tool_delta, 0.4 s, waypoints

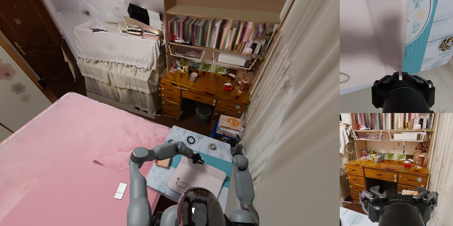R 476 1051 688, 11 24 96, 99 0 -11, 102. L 253 1233 501, 70 70 -14, 44 -27 85, 10. Camera 1332, -2 75 66, 100 3 0

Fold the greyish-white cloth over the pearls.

R500500500500500500500 L438456450492499508490
